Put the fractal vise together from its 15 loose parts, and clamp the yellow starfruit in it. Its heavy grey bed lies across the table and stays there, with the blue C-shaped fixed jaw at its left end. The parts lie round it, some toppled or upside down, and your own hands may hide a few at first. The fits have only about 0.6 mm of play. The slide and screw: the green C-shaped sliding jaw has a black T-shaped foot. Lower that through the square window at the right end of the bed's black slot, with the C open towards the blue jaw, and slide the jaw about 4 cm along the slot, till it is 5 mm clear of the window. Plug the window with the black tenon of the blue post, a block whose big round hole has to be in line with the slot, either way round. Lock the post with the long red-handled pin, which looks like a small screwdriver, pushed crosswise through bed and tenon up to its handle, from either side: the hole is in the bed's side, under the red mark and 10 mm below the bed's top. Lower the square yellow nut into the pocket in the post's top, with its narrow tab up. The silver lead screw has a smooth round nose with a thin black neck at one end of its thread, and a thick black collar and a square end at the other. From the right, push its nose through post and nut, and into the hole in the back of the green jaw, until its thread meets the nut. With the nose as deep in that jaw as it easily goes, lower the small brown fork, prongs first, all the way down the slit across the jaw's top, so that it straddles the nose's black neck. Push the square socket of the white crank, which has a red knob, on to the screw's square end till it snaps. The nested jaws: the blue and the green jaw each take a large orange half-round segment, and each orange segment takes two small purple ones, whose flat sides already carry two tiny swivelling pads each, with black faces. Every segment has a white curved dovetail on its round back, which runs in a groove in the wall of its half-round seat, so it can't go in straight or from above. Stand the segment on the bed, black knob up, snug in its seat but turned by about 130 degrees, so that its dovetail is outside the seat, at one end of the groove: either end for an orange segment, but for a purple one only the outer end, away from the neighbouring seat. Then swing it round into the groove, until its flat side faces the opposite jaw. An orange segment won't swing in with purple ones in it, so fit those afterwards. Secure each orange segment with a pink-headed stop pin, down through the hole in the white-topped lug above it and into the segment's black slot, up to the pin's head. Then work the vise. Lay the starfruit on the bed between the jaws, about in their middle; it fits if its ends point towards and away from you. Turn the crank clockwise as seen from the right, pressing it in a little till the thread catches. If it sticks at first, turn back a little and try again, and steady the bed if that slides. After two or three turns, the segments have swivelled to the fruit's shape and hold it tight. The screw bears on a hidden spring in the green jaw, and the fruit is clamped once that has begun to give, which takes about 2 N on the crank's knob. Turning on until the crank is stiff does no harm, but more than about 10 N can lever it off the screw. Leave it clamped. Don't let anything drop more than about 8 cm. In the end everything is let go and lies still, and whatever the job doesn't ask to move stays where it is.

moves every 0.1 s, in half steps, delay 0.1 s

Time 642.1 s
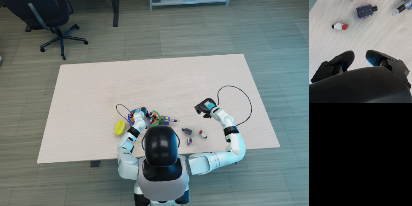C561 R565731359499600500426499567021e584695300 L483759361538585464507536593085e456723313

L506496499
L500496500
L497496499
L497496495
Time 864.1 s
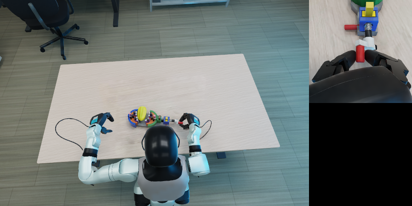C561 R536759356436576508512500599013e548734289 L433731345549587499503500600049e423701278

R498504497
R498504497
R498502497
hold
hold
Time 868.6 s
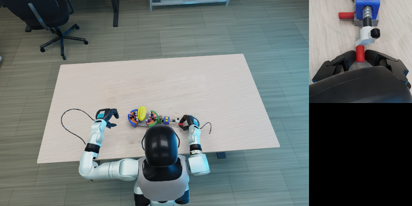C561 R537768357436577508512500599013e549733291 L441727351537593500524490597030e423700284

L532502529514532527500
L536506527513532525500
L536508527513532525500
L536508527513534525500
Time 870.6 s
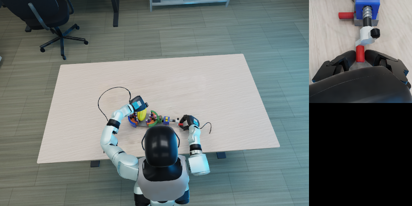C561 R537768357436577508512500599013e549733291 L471740377488592536596501529030e440706316

L515528512506510506500
L512522512506508506500
L512510509505506504500
L511506507504506502500
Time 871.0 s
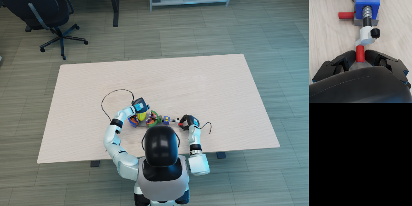C561 R537768357436577508512500599013e549733291 L472746379486591539597505524030e443708317

L511504507504506500500
L511506507504504500500
L511508507
L511508507504504500500
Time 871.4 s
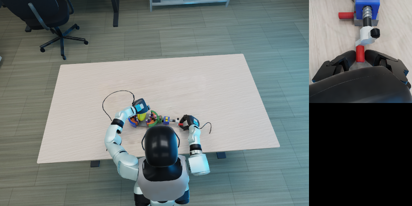C561 R537768357436577508512500599013e549733291 L473748379486591540597505523030e444708318

L510508505
L509502504
L509496504
L511494503
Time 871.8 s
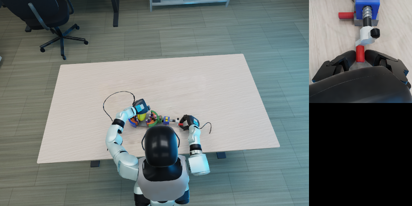C561 R537768357436577508512500599013e549733291 L473750380486590541597505522030e445709318

L511494503
L511494503
L509494504
L507494503
L504496502
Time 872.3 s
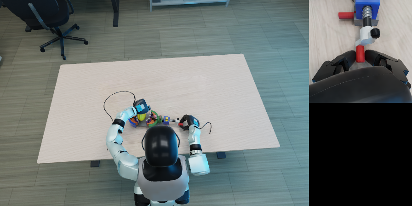C561 R537768357436577508512500599013e549733291 L474749380486590541598505521030e445709318

hold
hold
L500506500
L500512500
L500512500
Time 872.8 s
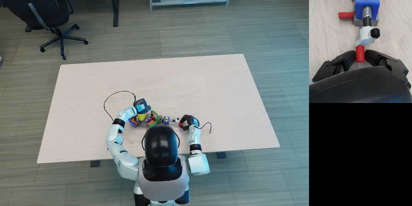C561 R537768357436577508512500599013e549733291 L474749380487590542598504521030e445709318

L497516499
L497518499
L499518498
L497520499
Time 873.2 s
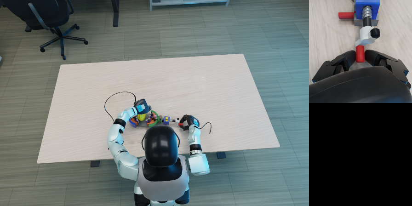C561 R537768357436577508512500599013e549733291 L475751380488590542598504521030e447709319

L496520498
L496518498
L496516498
L498516497
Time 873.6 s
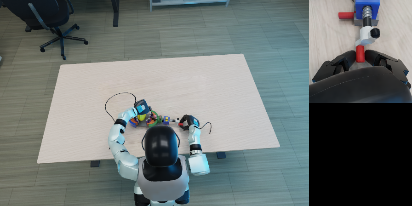C561 R537768357436577508512500599013e549733291 L475753381488590542598504521030e448710319

L498516497
L495516496
L495514496
L495510496
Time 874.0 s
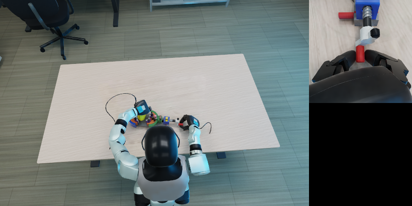C561 R537768357436577508512500599013e549733291 L475754381488590542598503521030e448711319

L497510495
L497510495
L497510495
L497510495
L497508495
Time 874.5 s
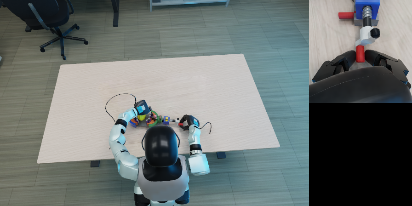C561 R537768357436577508512500599013e549733291 L475754381488590543598503521030e448711319

L497508495
L498508497
L500500500500500500500
hold
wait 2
